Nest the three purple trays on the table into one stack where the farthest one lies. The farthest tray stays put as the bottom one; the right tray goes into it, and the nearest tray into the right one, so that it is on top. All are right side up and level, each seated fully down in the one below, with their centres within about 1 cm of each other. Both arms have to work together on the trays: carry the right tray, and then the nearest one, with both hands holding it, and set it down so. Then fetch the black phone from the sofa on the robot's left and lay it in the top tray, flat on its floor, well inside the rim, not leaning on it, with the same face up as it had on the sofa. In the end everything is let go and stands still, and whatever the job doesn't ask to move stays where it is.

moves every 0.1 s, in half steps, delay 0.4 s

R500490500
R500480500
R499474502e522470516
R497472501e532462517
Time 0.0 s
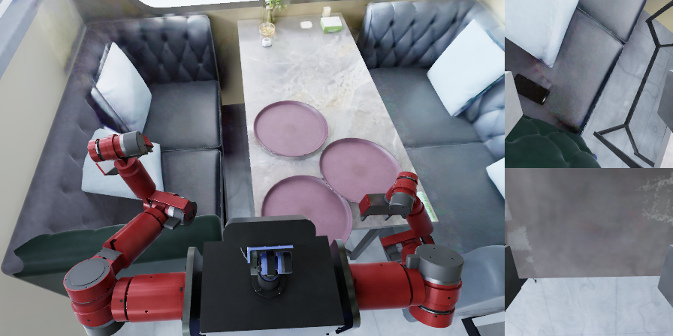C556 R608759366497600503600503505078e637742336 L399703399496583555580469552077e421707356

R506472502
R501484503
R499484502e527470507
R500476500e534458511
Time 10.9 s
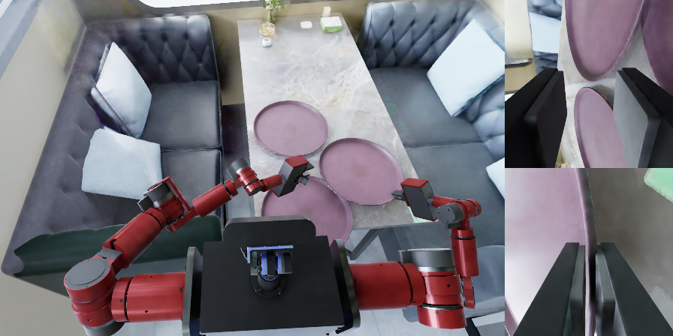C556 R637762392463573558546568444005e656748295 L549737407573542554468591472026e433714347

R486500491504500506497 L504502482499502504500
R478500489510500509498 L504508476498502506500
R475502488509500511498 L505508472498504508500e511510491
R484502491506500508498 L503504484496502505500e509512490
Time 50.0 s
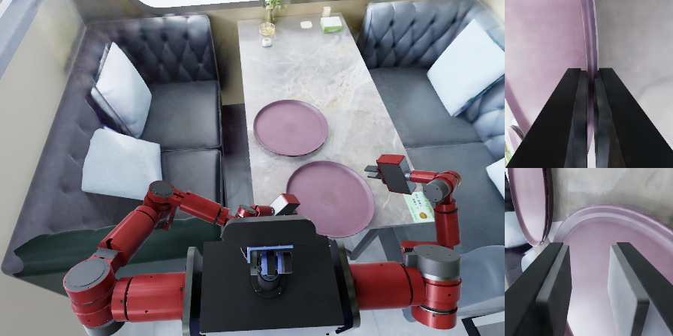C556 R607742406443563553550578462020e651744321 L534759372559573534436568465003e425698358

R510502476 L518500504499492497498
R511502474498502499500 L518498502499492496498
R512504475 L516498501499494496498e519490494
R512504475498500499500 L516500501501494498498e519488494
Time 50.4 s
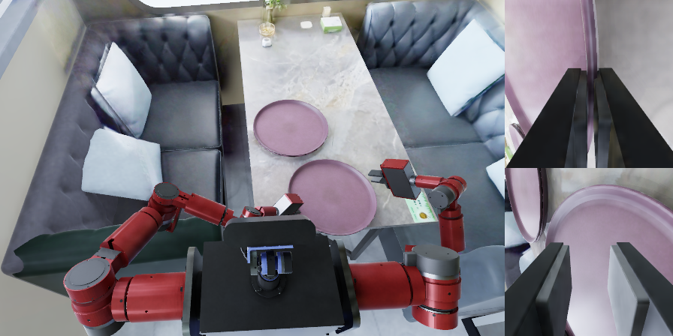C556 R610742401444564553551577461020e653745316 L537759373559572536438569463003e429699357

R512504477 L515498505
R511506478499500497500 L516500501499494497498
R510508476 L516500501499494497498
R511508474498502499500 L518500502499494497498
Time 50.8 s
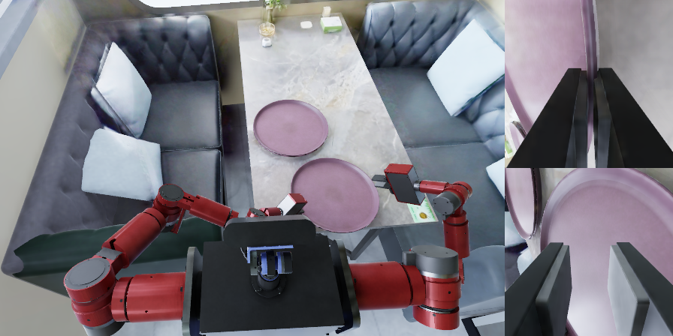C556 R612743395445565553551576460020e655745312 L540759373558571539441570461003e432699355

R511510474 L518498504499494497498
R509510478 L516498501499494497498
R509512480498500499500 L516500501501494498498
R509514480 L516500501499494496498
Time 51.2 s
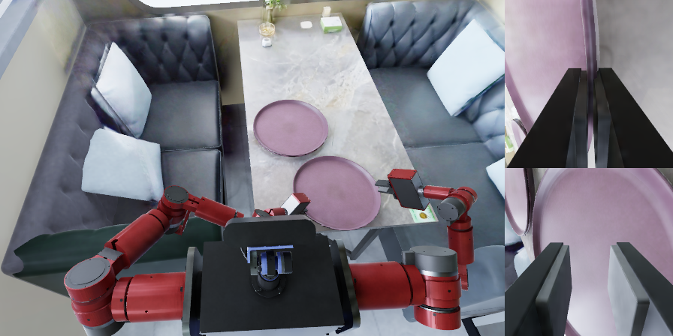C556 R614744390445566552551575459020e656745307 L544759374557570542443571459002e436699354

R509514480 L516500501499494496498e518490491
R508512482499500497500 L514500502e520486492
R507510485 L511498504500496500498
R506508487 L512498502501494498498
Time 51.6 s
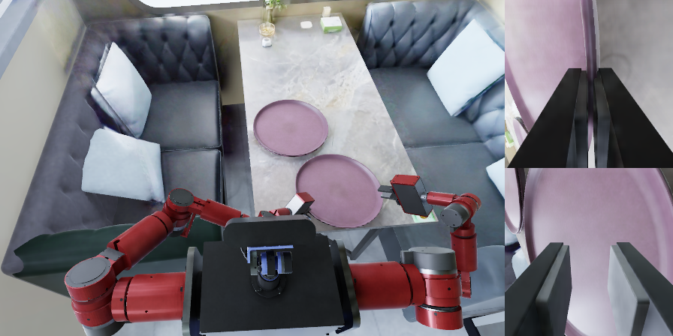C556 R616746386446566552551575458020e657746302 L547758375556569545445572458002e440700352

R504508489 L511498499
R503508490 L507500498
R503508490 L504500499
R503506490
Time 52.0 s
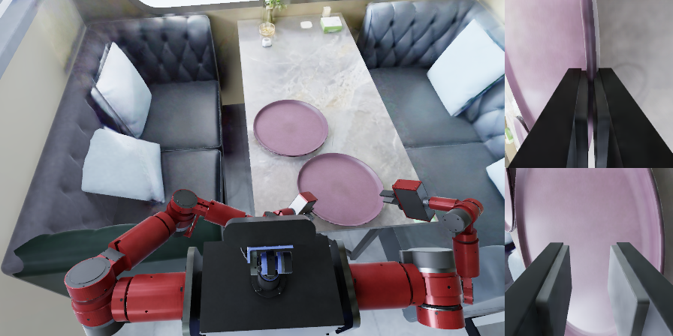C556 R618748382447567551552574457020e657747298 L550758376556569547447573457002e443698350

R503506490 L504500499
R502506492498500499500 L504500499498498499498
R502506492e508494488 L504500499
R502504494e509494486
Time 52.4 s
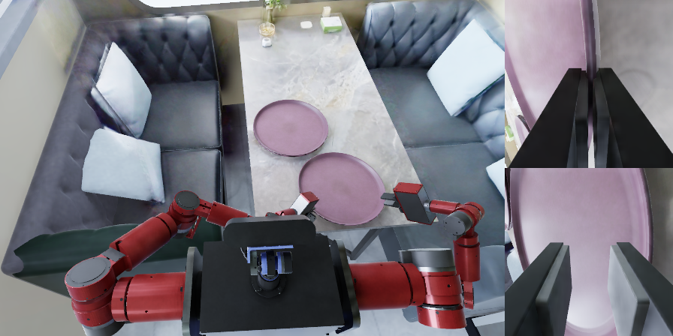C556 R619750380447567551552574457020e656748295 L551758376556568548448573456002e445699349

R504506493
R502504494 L502500501499496497498
R501504496
R501504496 L503500499
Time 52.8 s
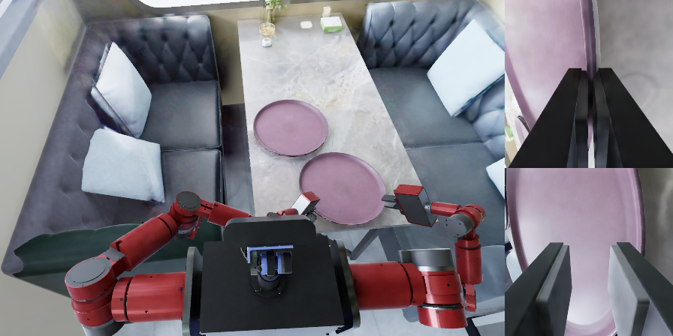C556 R620751378447568551552574456020e657747293 L552758376555568548448573456002e446699348

R501504496
R501502496 L502500501
R501502496
R501502496 L502500501
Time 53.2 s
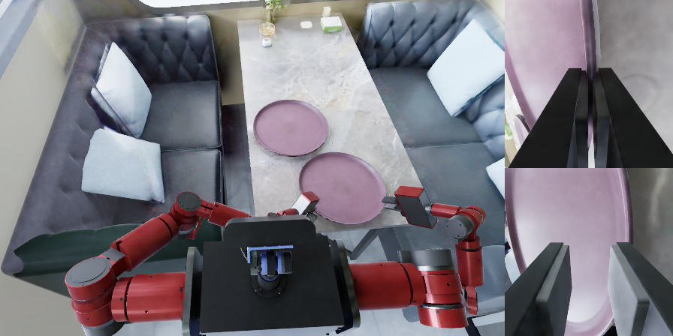C556 R620752377447568551552573456020e657747291 L552758376555568548449573455002e446699348

R501504496
R501504496 L502500501
R501502496e507494492 L504500501e508490496
R501502496e509492492 Le508490496
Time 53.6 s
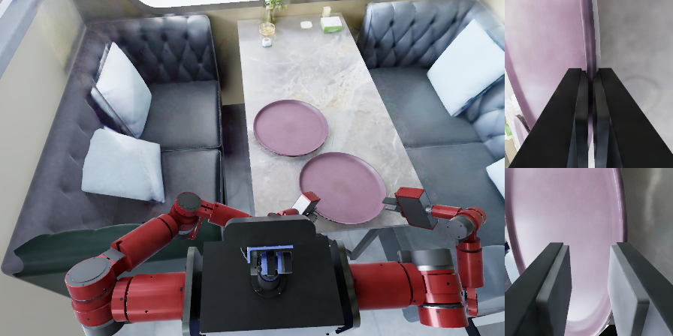C556 R620752377447568551552573456020e657747290 L552758376555568548449573455002e446699348

R502504494
hold
hold
hold
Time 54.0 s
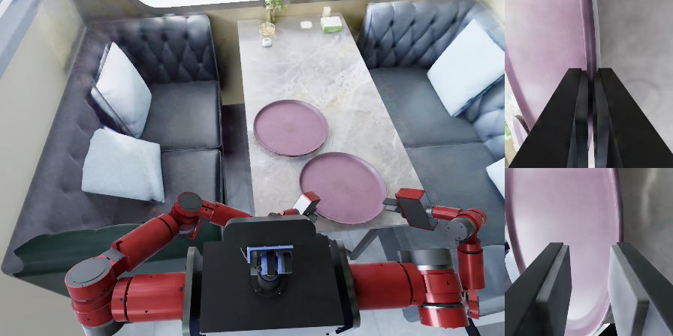C556 R621753376447568551552574456020e657747288 L552759376555568548449573454002e447698348

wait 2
R501506498499502497500
R501510496
R497514495498504499500
R499516496499504497500
R498514493499504497500
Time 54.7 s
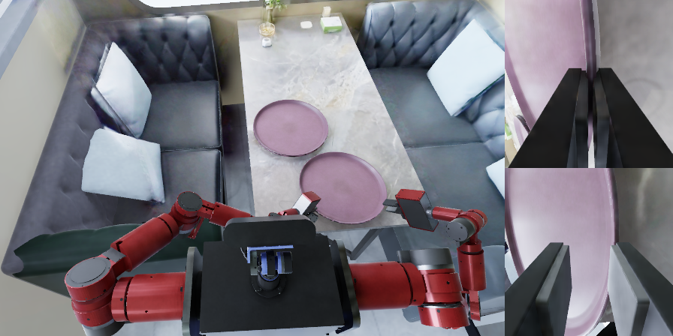C556 R621753375447568551552573456020e657747287 L553758377555568548449573455002e447698348

R499510496
R496510499
R496510501
R496510501498502499500
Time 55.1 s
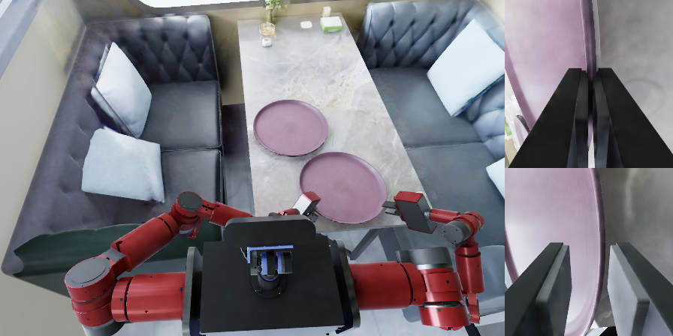C556 R621756374450569552552572454020e656748285 L553758377555568548449573455002e447698348

R497510503e506496496
R497504501e508494496
R500504500
R497504503
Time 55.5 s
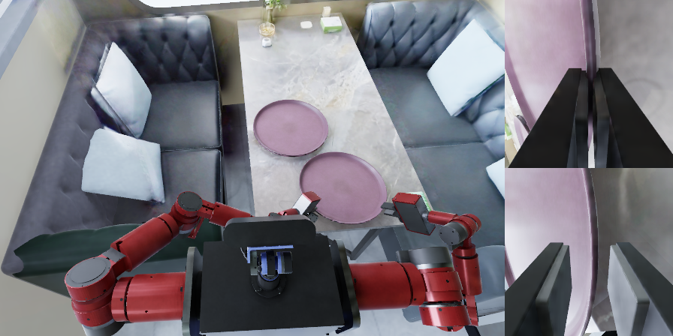C556 R620758374451570552552571453020e655749284 L553758377555568548449573455002e447698348

R497506503
R497506503
R497504503
R497504503
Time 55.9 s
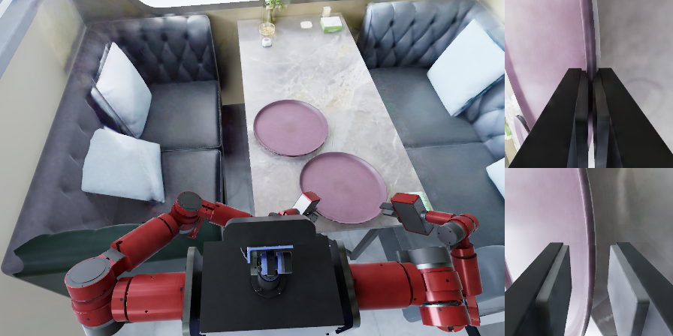C556 R620759375451570552552571453020e655748283 L553758377555568548449573455002e447698348

hold
R497502501
R497504501
R499504502
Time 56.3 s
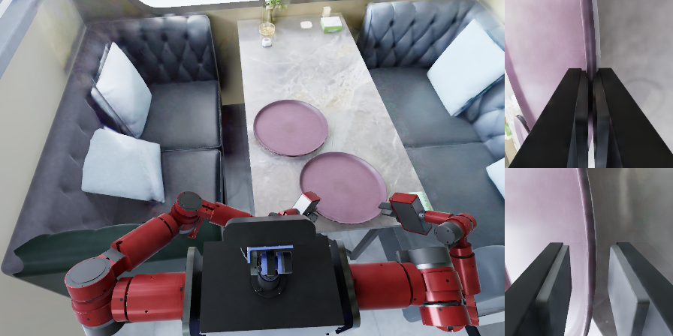C556 R619760375451570552552571453020e655749284 L553758377555568548449573455002e447698348

R499504502e507494498
R497504503e507494498
R497504501
R497504501
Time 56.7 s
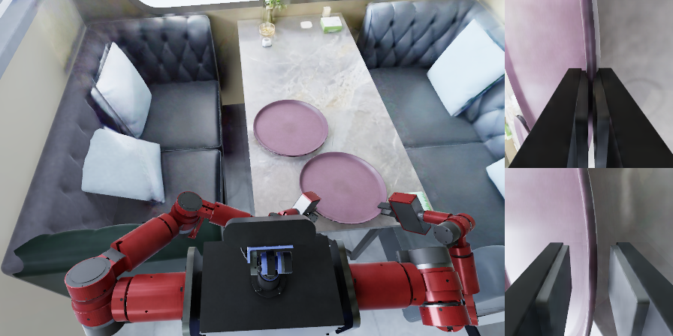C556 R619761376451570552552571453020e655749284 L553758377555568548449573455002e447698348

R499504502
R499502502500500500480
R499502502500500500480
hold
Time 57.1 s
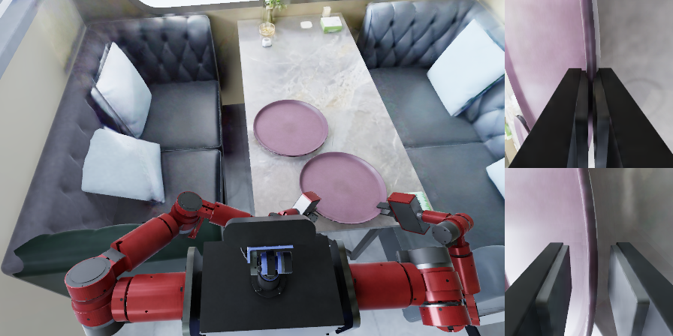C556 R618761376451570552552571453020e655748284 L553758377555568548449573455002e447698348

hold
hold
hold
hold
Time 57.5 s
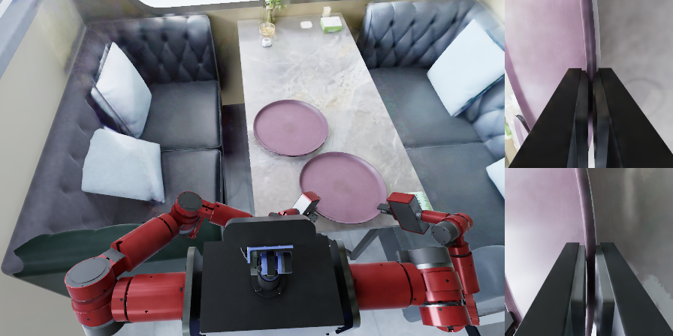C556 R618762377451570552552571453004e655749283 L553758377555568548449573455002e447698348

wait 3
R497494501504500506497 L499496502506498496498
R497488503511502512497 L499490504509498490498
R496482507513502513497 L496488507510500489499
R493476508511502510498 L493484508512502489499
R494484504506502506498 L494490504508502494499
R494486506506500506499 L496490507506500494498
R494478513510500509499 L494484511509500490498
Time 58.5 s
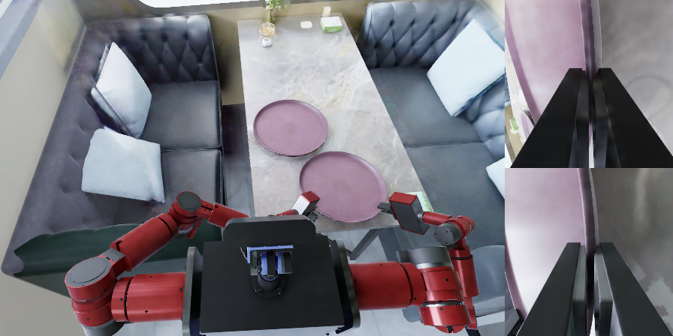C556 R618760378448564556549576457003e653750281 L552757377558563552454578457002e445699349

R494480511510502509499 L492488510507500492498
R491488516504502506499 L491494516
R487494521e509496518 L489498522
R488494525e512494523 L486496523501498498498
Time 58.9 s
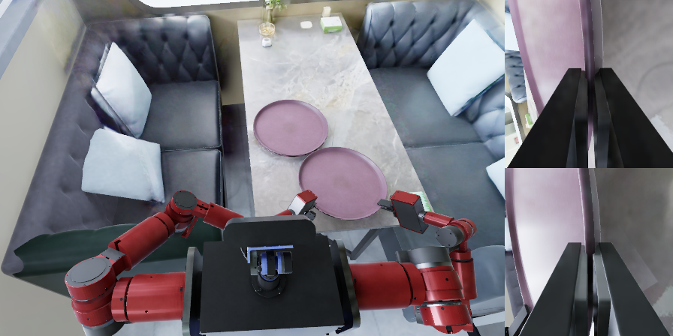C556 R617756379445558561545581463003e651751281 L551753379562555556459583464002e442701350

R488496525 L486496523
R488494523499500502498 L489496522
R488496523 L489498522500498500498
R488498525 L488498523
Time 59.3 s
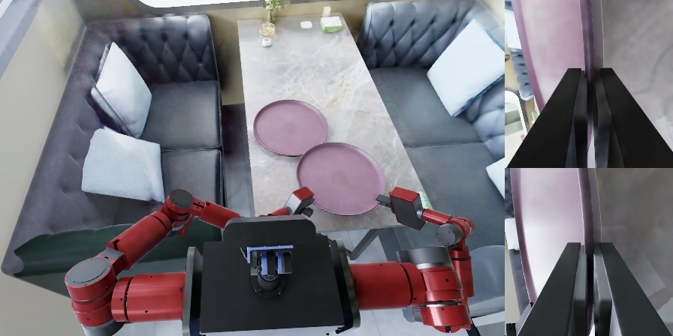C556 R615753383444554563543584467003e650752283 L549752383564552557461585466003e439701352

R487498527 L488498523
R487498527 L486500525501498498498
R488498525497500501498 L486500523
R489498520 L490500518
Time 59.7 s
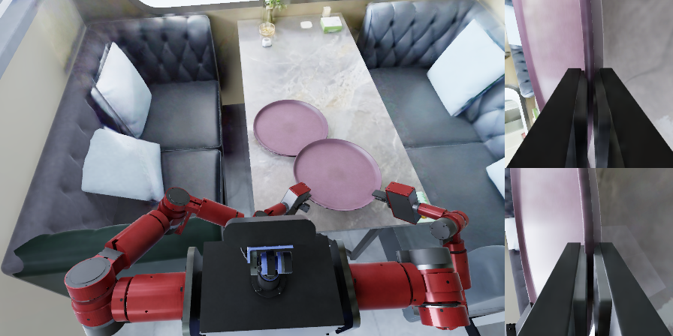C556 R612753388444554563544584467003e651752288 L547752387563552558461586466003e436701353

R489496522 L489498520500498500498
R488498523499500502498 L488498523
R488498525 L488500523
R488498525 L486500523
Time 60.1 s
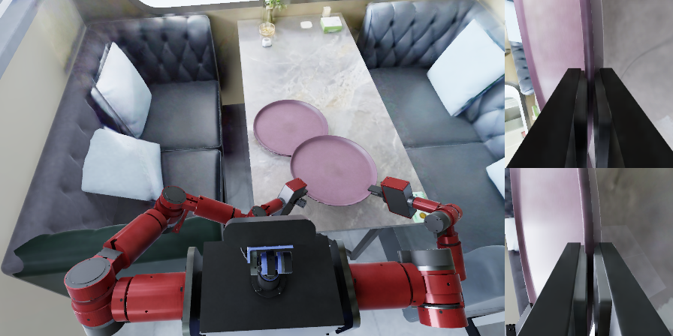C556 R610753393443554562544583467003e650752294 L544752392563551558462586465003e433701355

R487498527 L486498523500498500498
R489498522 L489498520
R489498520499500502498 L491500520
R488498523 L489500522500498500498
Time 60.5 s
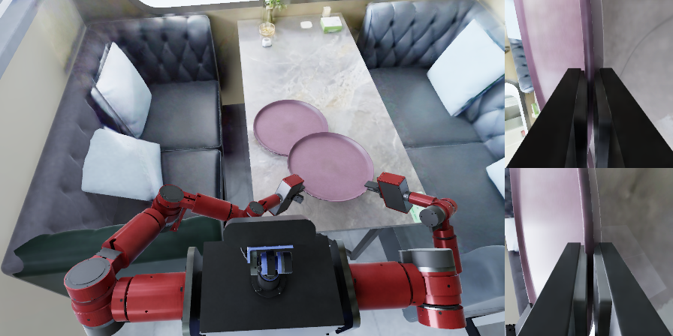C556 R607753398443554562544583467003e649752299 L542752396563551559462586465003e431700356

R488498525 L486498523e495486503
R487498527499500504498 L488498523e494486504
R488498525 L488498525
R489496520 L489500520500498500498
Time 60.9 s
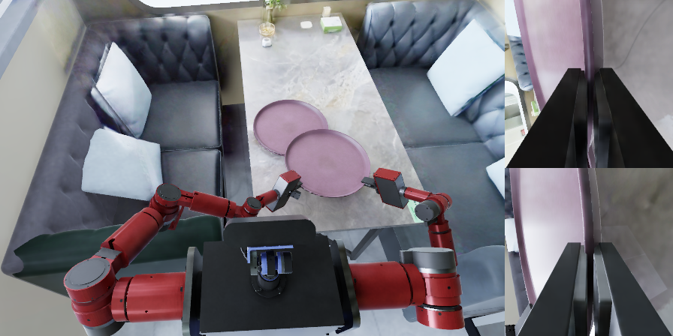C556 R605753403443554561545583468003e648752304 L540752400562551559463586465003e429700356

R489498522499500502498 L489500520
R488498525 L487500521
R488498525 L486498523500498500498
R488496525 L488498525
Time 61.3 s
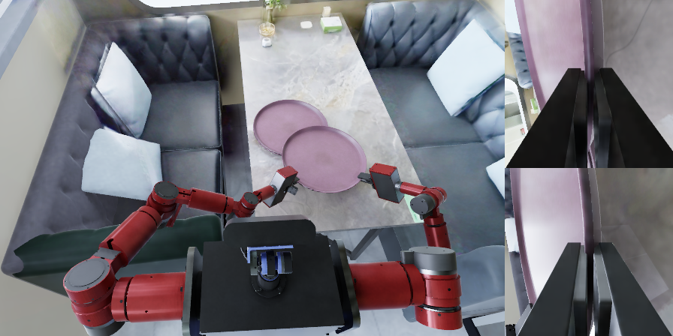C556 R602753408442554561544584468003e646752309 L537751405562551559463586465003e428698357

R488498525499500502498 L488500523
R489498520 L490500518
R489496522 L489500520500498500498
R488498525499500502498 L486500523
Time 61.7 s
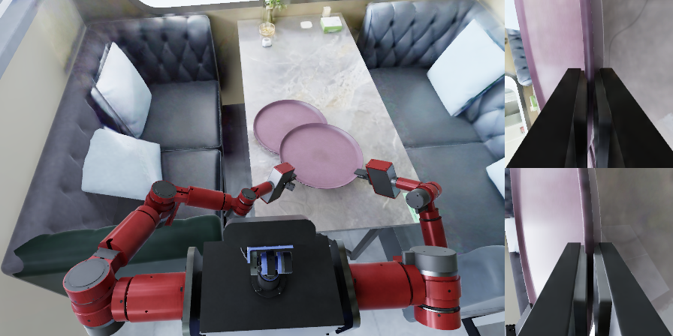C556 R600753413441554560545584468003e645752314 L535751409561551560463586464003e426697358

R488498525 L486498523e497486501
R488496525 L488498523500498500498e499486502
R488496525497500501498 L488498525
R489498522 L490500518
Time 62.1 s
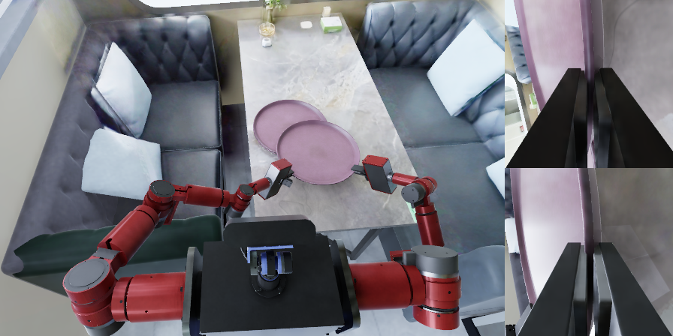C556 R598753418441554560545584469003e643751319 L532751414561551560463586464003e425697358

R489498522 L488500517
R488498523499500502498 L486500523500498500498
R488496525 L488498525
R488496525 L488498523
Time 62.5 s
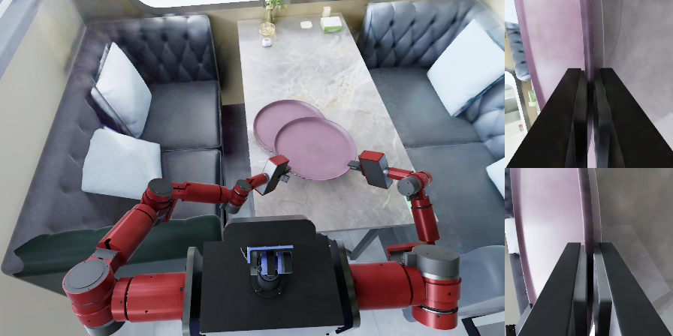C556 R595753423441554559545584469003e641749324 L530751418560552561464586464003e424695359

R488498525 L486500523
R489498520499500502498 L489500520500498500498
R489498520 L489500520
R488498525 L489500522
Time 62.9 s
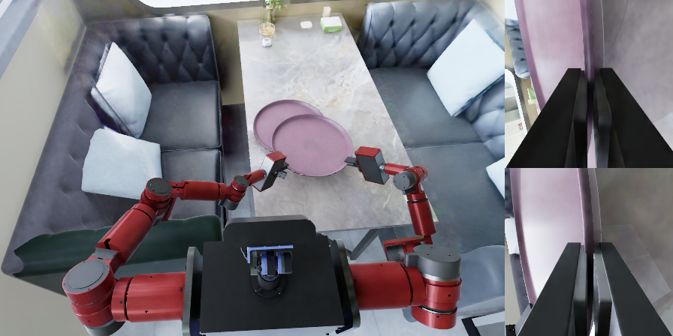C556 R593753428440554559545584469003e639748328 L528751423560552561464586463003e423695359

R488498525499498502498 L486498523500498500498e502488501
R488496525 L486498523e504488499
R487496527 L488498525502498501498
R489498522 L489500520
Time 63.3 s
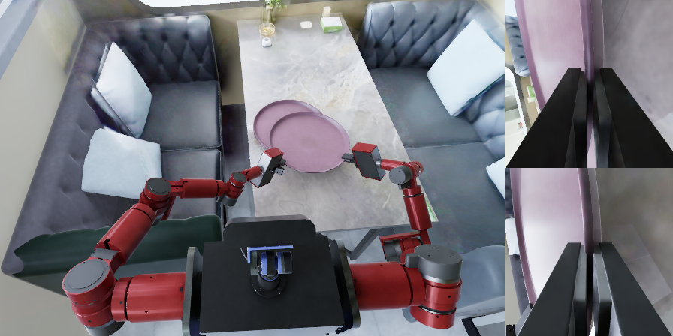C556 R590753432440554559546584470003e636747332 L525751427560552562464586463003e423695359

R489498520 L490500518
R488498523 L489500522
R488498525 L486500523500498500498
R488498525499500502498 L486500523
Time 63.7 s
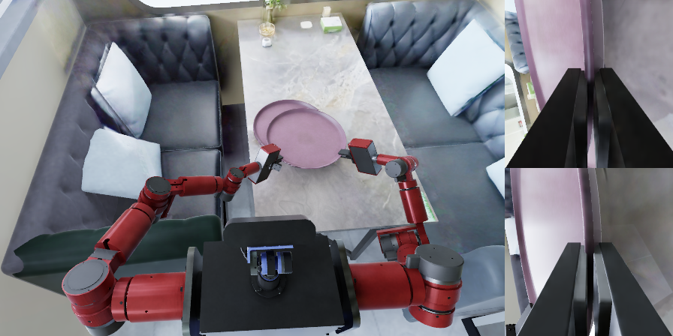C556 R588753438439554558546584470003e634744336 L523751432559551562464586463003e423694359

R488496525 L488500523
R491496522 L490500518
R489498522500500500498 L490500518500496500498
R488498523 L489500522
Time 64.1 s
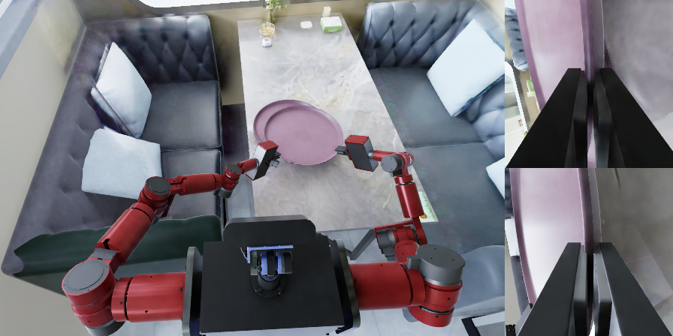C556 R585753443439554558546584470003e631742340 L520751436559551563464586463003e423694359

R488496525497498501498 L489500522
R488498525 L486500523
R488496525 L486500523
R489496520 L490500518
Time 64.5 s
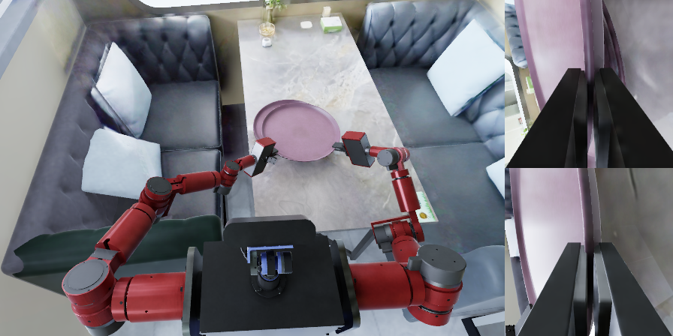C556 R583753447438554558546584471003e629740344 L518751440558551563465586463003e423694359

R489496520 L489498520
R488498523 L489498522500498500498
R488498523 L489500520
R489496522 L490500518
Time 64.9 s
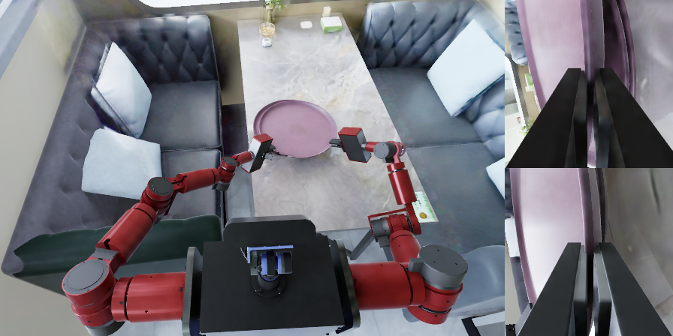C556 R581753452438554556546584471003e626736349 L516751445558551564465586462003e425694358

R490496518499500502498 L491500516
R493498516 L491498516
R493496516 L493498515
R494496511 L494500511
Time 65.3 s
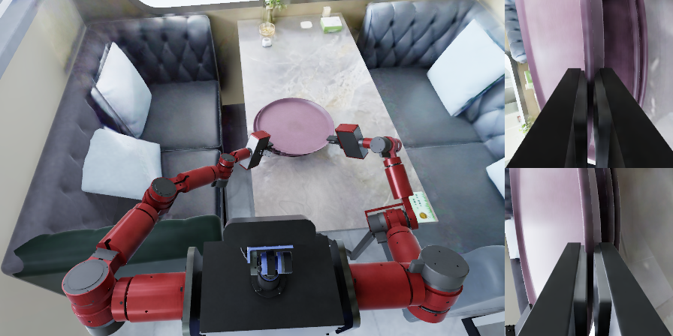C556 R578753457438554556547584471003e623733352 L513751449557551564465586462003e427693358

R495500509 L496502507
R495504509 L495506509500498500498
R497504510499500502498 L495508509
R497504510 L496506507
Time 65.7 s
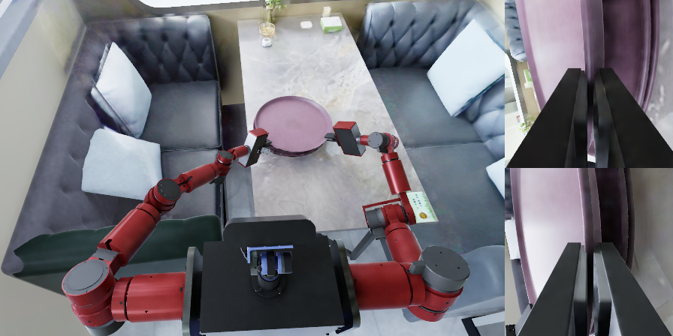C556 R577753460437554556547584471003e621729355 L512751452557551564466586462003e430693356

R496502507 L496506507
R496502507 L496506505
R498502506 L498504506
R498502506 L498504506
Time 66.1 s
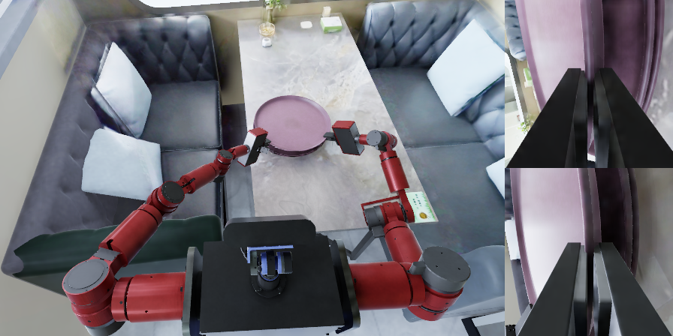C556 R576754462437554556546584472003e619728356 L511752454557551564466586462003e432695355

R498502506 L497504503e500508500
R499500504 L497502501e497502503
R499500502 L499504502
R499502502 L499506502
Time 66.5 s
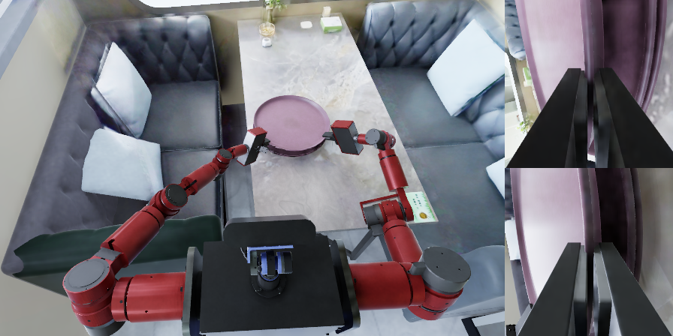C556 R575755463437554556546584472003e618727357 L510753455557551564466586462003e434697354

R500504500 L500506500
R500504500 L500506500
R500504500 L500506500
R500504500 L500504500
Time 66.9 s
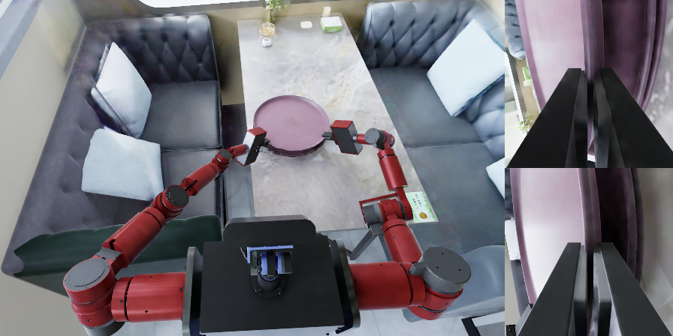C556 R575756464437554556546584472003e618726357 L510753455557551564466586462003e435699354

R500504500 L500504500
R500504500 L499506502
R499504502 L500506500
R499504502 L500506500e492498504
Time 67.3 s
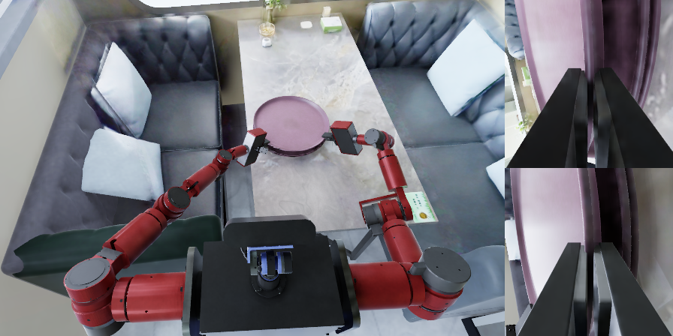C556 R575757464437554556547584472003e618727357 L510754455557551564466586462003e436700353

Le492496504
hold
hold
hold
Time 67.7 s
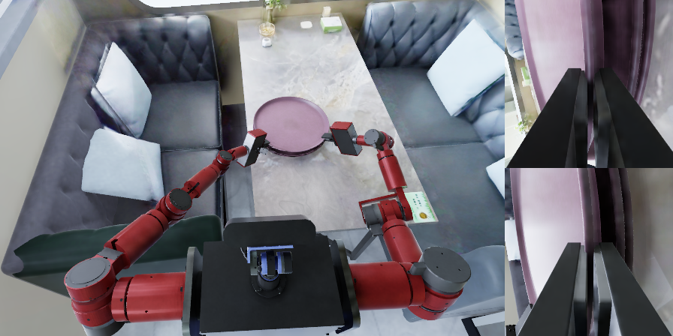C556 R575758464437554556547584472003e618727357 L510756455557551564465586462003e437701353

hold
R500500500500500500509 L498500499500498500509
hold
hold
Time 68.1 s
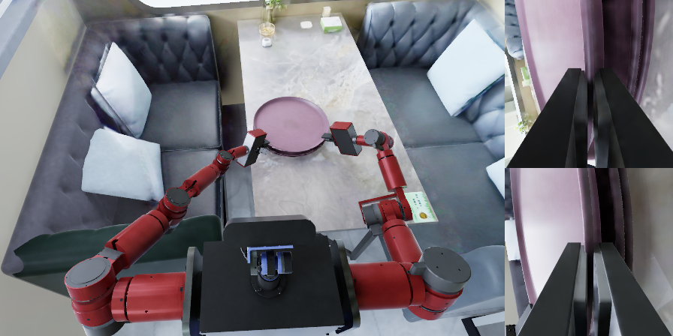C556 R575758464437554556546584472003e617727357 L510756455557551564466586462003e436701353

hold
hold
R501500498500498500514 L500500500500500500514
R501498498500500500507 L498500499500500500506
R506494496 L496496494497500501500
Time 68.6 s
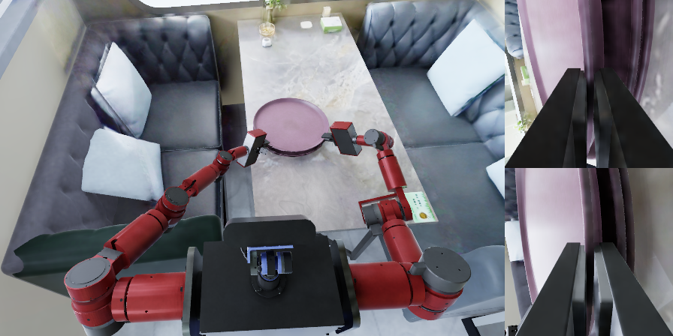C556 R575758464437554556546584471004e617727357 L510756455556551565466586461003e435701354

R509496490 L491492489494500504500
R514490488 L485488489493500508500
R518486485 L483486488492500510500
R517486487 L484486491493500508500
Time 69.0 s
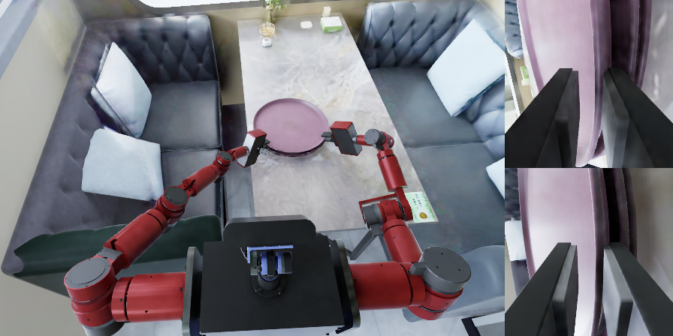C556 R575757464437553556546584472012e618727357 L510756455556552564466586461010e434699354

R517484487 L486486491493500508500
R517482487500500500505 L493492496496500505506
R516482489500500500505 L497496501500500500506
R511476493498500499540 L500502500500500500540
